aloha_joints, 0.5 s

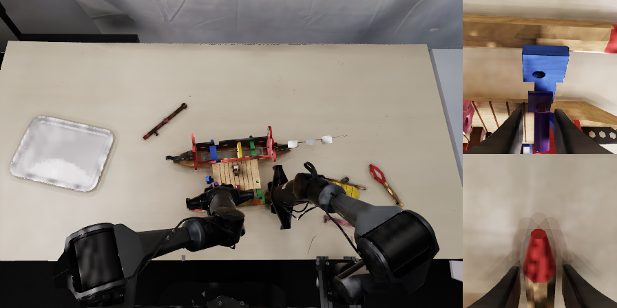R joints 29 97 -34 34 26 83, 208 -126 17, 7 27 -96, -99 -10 -10, 32. L joints -72 106 -58 44 51 70, 224 20 73, 56 10 -82, -15 99 1, 21. Camera 7 2 933, 34 -2 -94, 0 -100 2
[-1.259, 1.844, -1.020, 0.772, 0.891, 1.225, 0.22, 0.515, 1.692, -0.587, 0.602, 0.446, 1.456, 0.33]

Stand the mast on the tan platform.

[-1.168, 1.771, -1.104, 0.684, 0.944, 1.338, 0.23, 0.482, 1.511, -0.674, 0.397, 0.681, 1.625, 0.33]
